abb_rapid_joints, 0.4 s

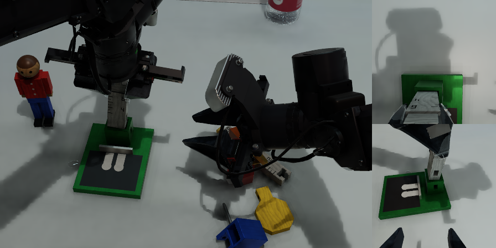R joints 21 116 64 15 -49 -32, 402 -13 80, 21 89 -40, 97 -23 0, 40. L joints -30 124 111 -60 -15 -23, 444 99 105, 32 8 -94, -6 -99 -11, 26. Camera -31 -29 623, 63 5 -77, 7 -100 0
T_ROB_R: MoveAbsJ [21.5,115.7,63.6,14.8,-48.5,-32.3], vmax, fine, tool0;
T_ROB_R: g_MoveTo 40.2;
T_ROB_L: MoveAbsJ [-30.1,124.5,111.0,-60.3,-14.9,-23.1], vmax, fine, tool0;
T_ROB_L: g_MoveTo 25.5;

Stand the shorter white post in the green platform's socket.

T_ROB_R: g_MoveTo 41.3;
T_ROB_L: MoveAbsJ [-30.3,125.4,111.9,-61.0,-14.8,-23.9], vmax, fine, tool0;
T_ROB_L: g_MoveTo 0.0;
